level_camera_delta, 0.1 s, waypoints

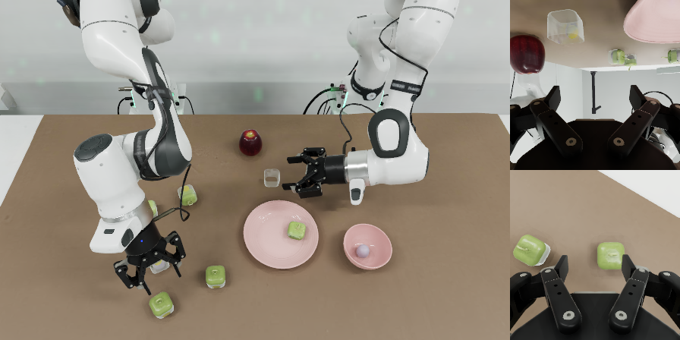R -183 778 262, 26 88 -39, -83 0 -55, 68. L 99 768 555, -91 38 18, -20 -2 -98, 88. Camera 880, 2 81 59, 100 -2 0

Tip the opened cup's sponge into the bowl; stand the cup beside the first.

R501502491500499499499 L502500501502502498499
